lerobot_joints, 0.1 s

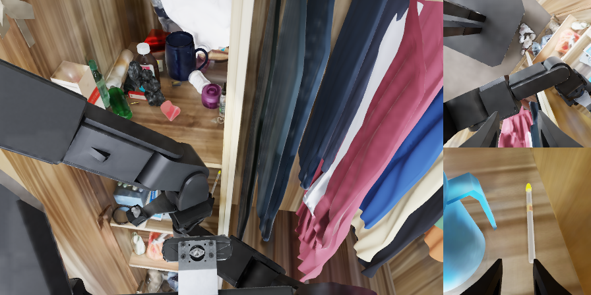R joints -29 -7 54 -65 -24 -71 28, 521 -11 49, 79 -27 -55, -32 -95 0, 25. L joints -35 -170 61 127 -30 -19 56, 227 35 397, -6 9 -99, 88 47 -1, 33. Camera -85 -9 977, 66 -6 -75, -5 -100 3
{"right_j1.pos": -28.7, "right_j2.pos": -7.4, "right_j3.pos": 54.4, "right_j4.pos": -65.2, "right_j5.pos": -24.3, "right_j6.pos": -70.9, "right_j7.pos": 28.1, "right_grip.pos": 25, "left_j1.pos": -35.5, "left_j2.pos": -169.9, "left_j3.pos": 61.4, "left_j4.pos": 127.4, "left_j5.pos": -30.5, "left_j6.pos": -19.3, "left_j7.pos": 55.6, "left_grip.pos": 33}

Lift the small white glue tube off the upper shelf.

{"right_j1.pos": -25.6, "right_j2.pos": -4.8, "right_j3.pos": 60.2, "right_j4.pos": -72.8, "right_j5.pos": -19.9, "right_j6.pos": -75.6, "right_j7.pos": 32.9, "right_grip.pos": 26, "left_j1.pos": -35.5, "left_j2.pos": -169.9, "left_j3.pos": 61.4, "left_j4.pos": 127.4, "left_j5.pos": -30.5, "left_j6.pos": -19.3, "left_j7.pos": 55.6, "left_grip.pos": 34}
